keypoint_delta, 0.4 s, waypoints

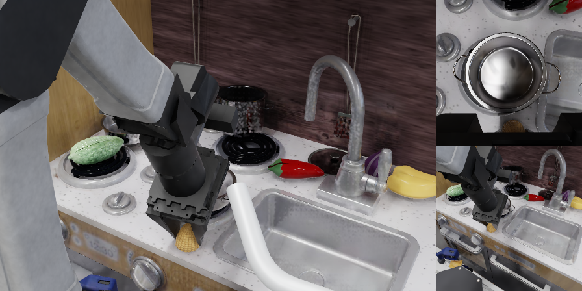R -43 501 565, 16 88 44, 94 0 -35, 31. Camera 584, 0 53 85, 100 0 0

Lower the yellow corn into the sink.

R505471505534495498476495519
